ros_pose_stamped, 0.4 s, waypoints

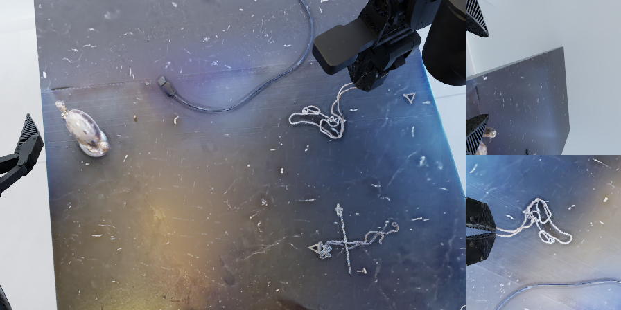R 560 -232 57, -1 6 -100, 93 36 1, 3. L 588 328 117, 92 -27 -29, -29 -96 0, 95. Camera 206 40 899, 30 -5 -95, -17 -99 0
right_pose: {position: {x: 0.5602, y: -0.2320, z: 0.0565}, orientation: {x: -0.566, y: -0.824, z: -0.020, w: 0.020}}
right_gripper: {position: 0.0028}
left_pose: {position: {x: 0.5883, y: 0.3279, z: 0.1170}, orientation: {x: 0.794, y: -0.116, z: 0.590, w: 0.087}}
left_gripper: {position: 0.0946}

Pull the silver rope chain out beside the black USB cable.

right_pose: {position: {x: 0.5571, y: -0.2577, z: 0.0189}, orientation: {x: -0.573, y: -0.819, z: -0.014, w: 0.019}}
right_gripper: {position: 0.0224}
